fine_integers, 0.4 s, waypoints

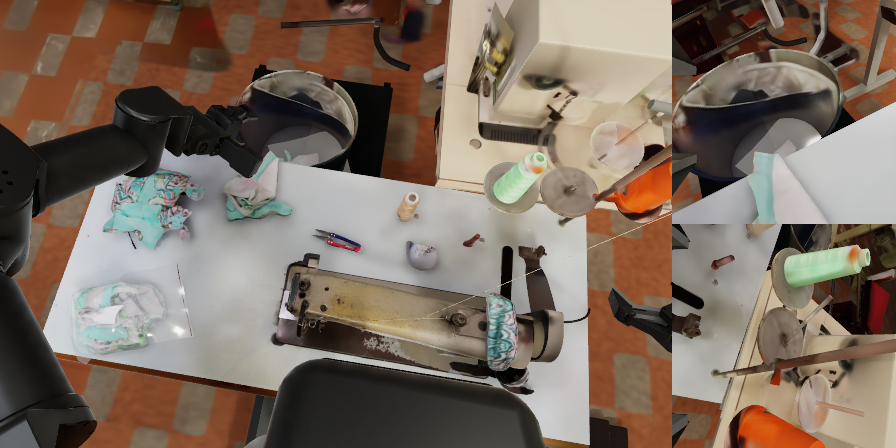R 353 -433 264, 74 32 -60, 38 -92 -2, 107. L 590 322 140, 55 -23 -80, -69 42 -59, 60. Camera 158 43 944, 29 5 -95, 17 -99 0
35345,-43350,26417,-25998,-4987,-13004,10660,59037,32231,13995,-13416,23104,-7040,6010

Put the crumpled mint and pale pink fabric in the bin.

35345,-43349,26417,-25998,-4987,-13004,10660,49465,34363,11397,-9469,27496,-5215,6038
